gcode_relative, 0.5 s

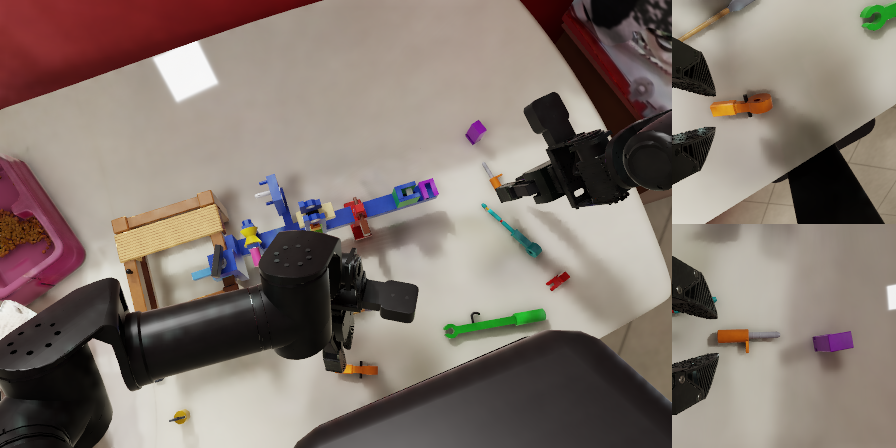R 337 -379 56, 26 7 -96, 13 -99 -3, 33. L 154 21 70, -48 3 -88, -74 51 43, 31. Camera 168 29 942, 23 -8 -97, -33 -94 0

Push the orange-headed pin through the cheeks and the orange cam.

T1 G91 G1 X0.0 Y0.0 Z0.0 A0.0 B0.0 C0.0 S32.9
T2 G91 G1 X0.2 Y22.3 Z6.1 A-18.8 B1.3 C8.6 S32.2
